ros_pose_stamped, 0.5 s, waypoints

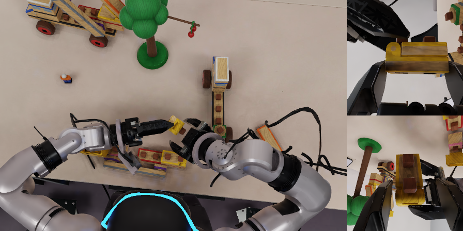R 242 -32 184, 43 51 -75, -85 50 -14, 48. L 256 -4 172, 25 -97 -1, 25 8 -97, 63. Camera 75 -31 917, 27 2 -96, 9 -100 0
right_pose: {position: {x: 0.2418, y: -0.0316, z: 0.1839}, orientation: {x: -0.484, y: 0.799, z: 0.116, w: 0.337}}
right_gripper: {position: 0.0482}
left_pose: {position: {x: 0.2561, y: -0.0038, z: 0.1718}, orientation: {x: 0.004, y: 0.711, z: -0.680, w: 0.178}}
left_gripper: {position: 0.0633}

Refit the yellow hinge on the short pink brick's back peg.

right_pose: {position: {x: 0.2474, y: -0.0330, z: 0.1851}, orientation: {x: -0.475, y: 0.803, z: 0.111, w: 0.342}}
right_gripper: {position: 0.0491}
left_pose: {position: {x: 0.2562, y: -0.0038, z: 0.1718}, orientation: {x: 0.004, y: 0.711, z: -0.680, w: 0.179}}
left_gripper: {position: 0.0231}
